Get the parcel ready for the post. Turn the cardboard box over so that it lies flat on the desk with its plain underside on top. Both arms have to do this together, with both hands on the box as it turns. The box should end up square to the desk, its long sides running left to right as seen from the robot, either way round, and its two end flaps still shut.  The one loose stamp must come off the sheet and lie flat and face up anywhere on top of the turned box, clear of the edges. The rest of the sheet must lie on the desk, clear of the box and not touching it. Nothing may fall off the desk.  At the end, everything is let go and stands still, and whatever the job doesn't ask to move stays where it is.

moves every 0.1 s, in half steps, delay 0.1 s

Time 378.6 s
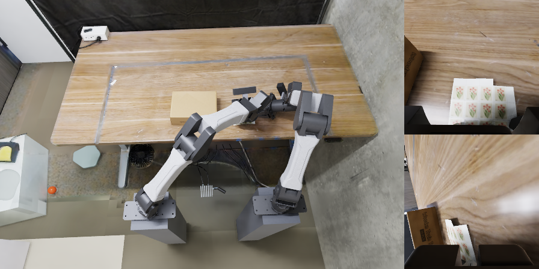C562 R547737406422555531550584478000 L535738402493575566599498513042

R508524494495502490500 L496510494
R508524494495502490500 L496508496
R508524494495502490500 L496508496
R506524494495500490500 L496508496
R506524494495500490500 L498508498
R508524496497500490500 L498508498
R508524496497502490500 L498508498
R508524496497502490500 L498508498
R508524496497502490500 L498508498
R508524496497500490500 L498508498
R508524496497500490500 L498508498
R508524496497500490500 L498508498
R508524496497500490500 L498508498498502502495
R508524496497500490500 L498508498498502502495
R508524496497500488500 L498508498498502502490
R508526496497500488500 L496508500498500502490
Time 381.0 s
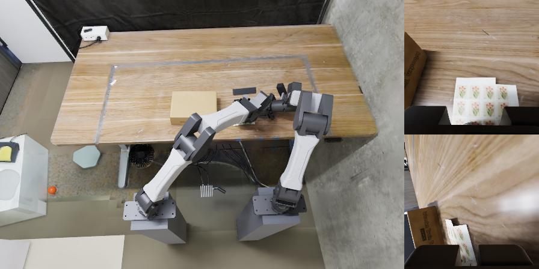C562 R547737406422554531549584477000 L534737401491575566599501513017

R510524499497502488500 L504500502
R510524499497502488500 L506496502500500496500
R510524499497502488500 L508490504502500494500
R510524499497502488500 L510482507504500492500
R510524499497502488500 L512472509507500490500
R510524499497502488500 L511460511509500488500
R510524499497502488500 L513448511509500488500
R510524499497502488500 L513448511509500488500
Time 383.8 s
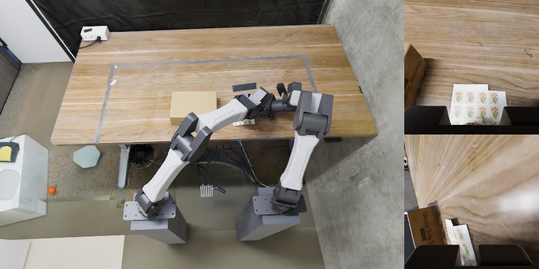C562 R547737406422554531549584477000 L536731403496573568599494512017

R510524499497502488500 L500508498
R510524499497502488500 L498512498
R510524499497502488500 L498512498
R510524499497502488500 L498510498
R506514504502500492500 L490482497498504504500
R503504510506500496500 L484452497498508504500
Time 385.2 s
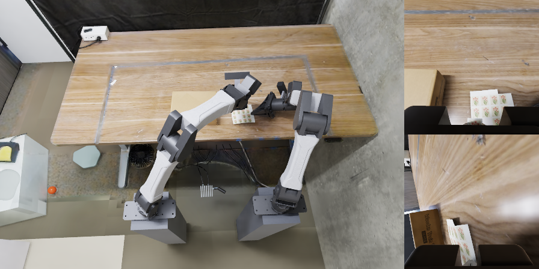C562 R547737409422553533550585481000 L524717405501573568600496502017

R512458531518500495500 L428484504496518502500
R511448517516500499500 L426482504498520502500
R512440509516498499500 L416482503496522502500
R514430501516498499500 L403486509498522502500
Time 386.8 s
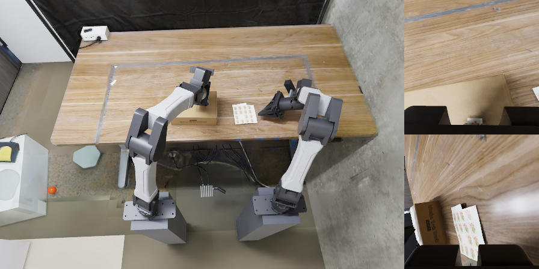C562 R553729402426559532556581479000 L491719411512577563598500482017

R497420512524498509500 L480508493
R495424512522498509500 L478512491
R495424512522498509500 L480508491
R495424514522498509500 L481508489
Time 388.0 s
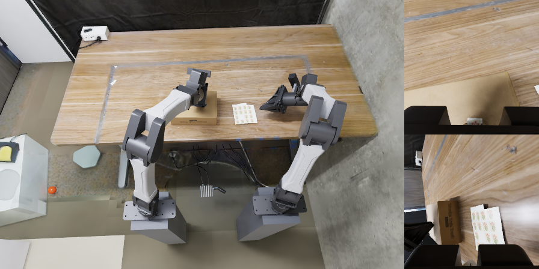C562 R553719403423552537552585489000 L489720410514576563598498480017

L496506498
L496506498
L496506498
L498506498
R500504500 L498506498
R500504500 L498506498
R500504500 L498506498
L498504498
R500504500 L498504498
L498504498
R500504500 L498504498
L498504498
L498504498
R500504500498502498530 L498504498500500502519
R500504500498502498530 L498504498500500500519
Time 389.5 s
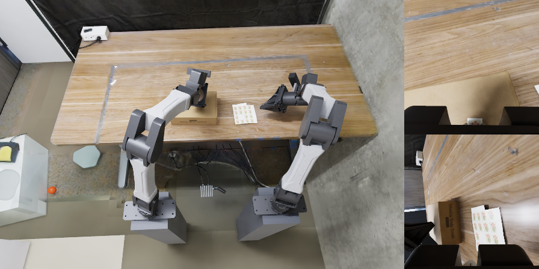C562 R553719403423552537552584489003 L488720410515576563598498480020

R500502500500500500524 L498504500500500502512
L496504502
L498504502
L498504502
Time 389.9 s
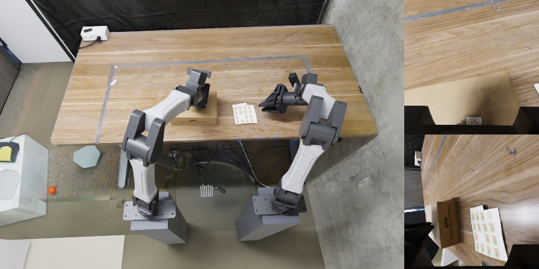C562 R554719403424553537553584489031 L488720410515576563598498479036

L498504502
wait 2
L500500504504498500500
L500498506506498498500
L502488508510498497500
L503478510512498495500
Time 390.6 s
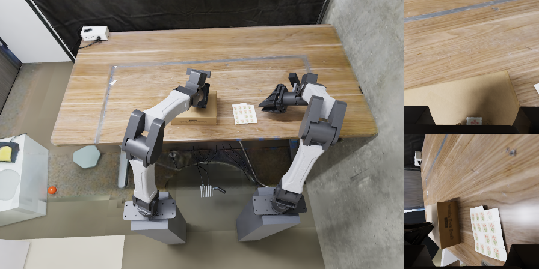C562 R554719403424553538553584489030 L488720410515575564598498479035

L503462510512500495500
L503444510512500495500
L500422494512500495500
L499404482512500495500
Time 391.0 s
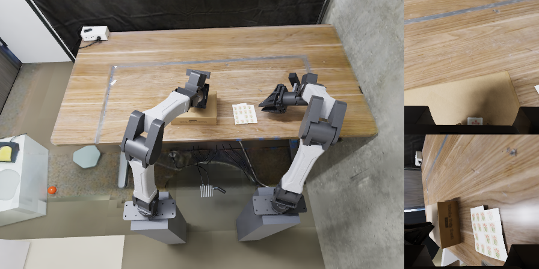C562 R554719403424553538553584489030 L488720409514575565598499480035

L505390482515502491500
L514396497519502487500
L520402499519504487500
L520410497517504487500
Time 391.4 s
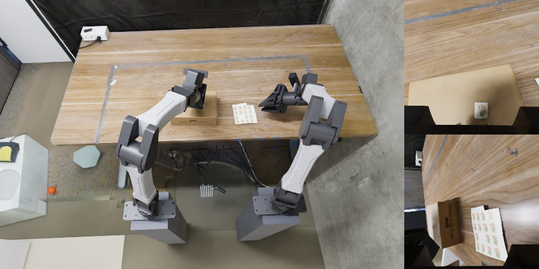C562 R553719403424552538553584489030 L484714405511576564598501481035

L522408495517504487500
L524406499519504485500
L526406501519504485500
L526410503519504485500
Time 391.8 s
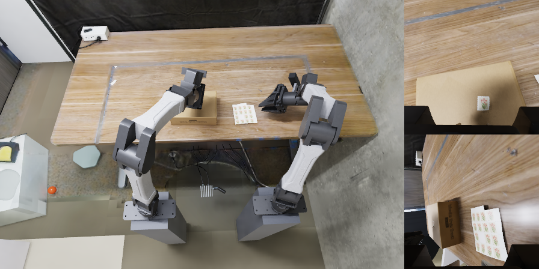C562 R553719403424552538553584489030 L483711402510577563598502482035

L528412506519504485500
L530410506519504485500
L530408506521504485500
L534408510521506483500
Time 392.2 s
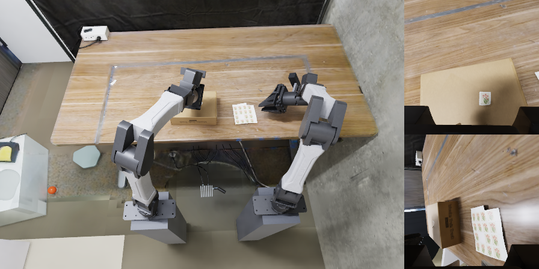C562 R553719403424552538553584489030 L481710400509578562598503482035

L535410512521506483500
L537416514521506483500
L537418514521506483500
L537416516521506483500
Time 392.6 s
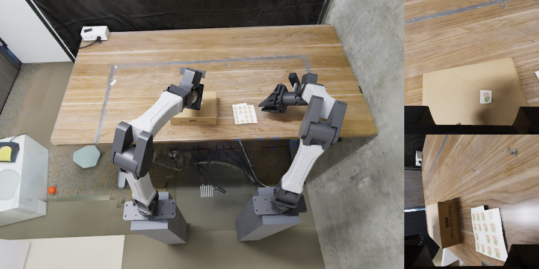C562 R553719403424552538553584489030 L481709400509578562598503482035

L537416516521506483500
L535424516519506483500
L526448509513504487500
L516480505506502492500
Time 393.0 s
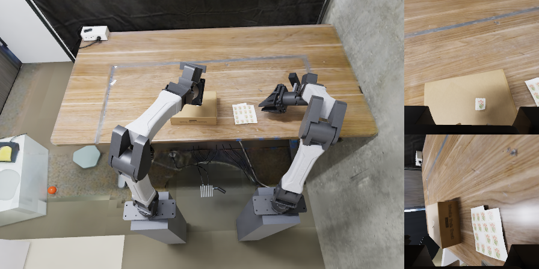C562 R553719403424552538553584489030 L484700402513572568598500481035

L510502501
L504510498
L502510500
L500510500
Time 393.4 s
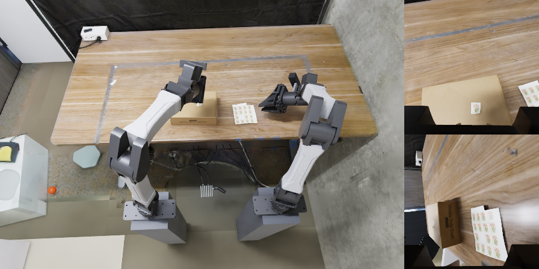C562 R553719403424552538553584489030 L486698402516570570598498481035

L498510500
L498510500
L498510500
L498510498
L498510498
L498510498
L498510498
L498510498
L498510498
L498510498
L498510498
L498508498
L500506500
hold
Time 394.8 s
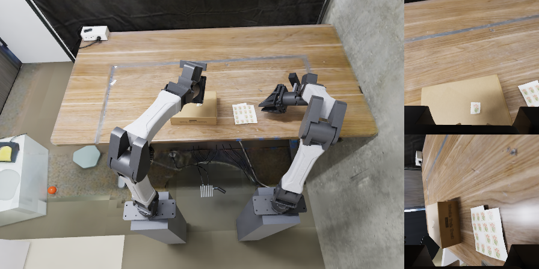C562 R553719403424552537553584489030 L486698402516570570598498481035

hold
hold
hold
hold
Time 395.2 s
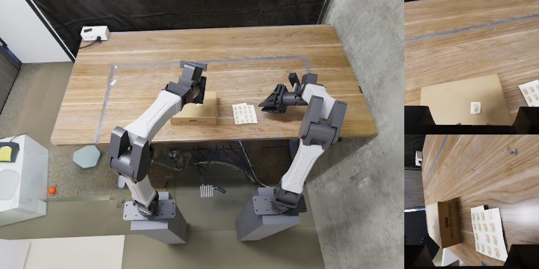C562 R553719403424552537553584489030 L486699402515570569598498481035

done
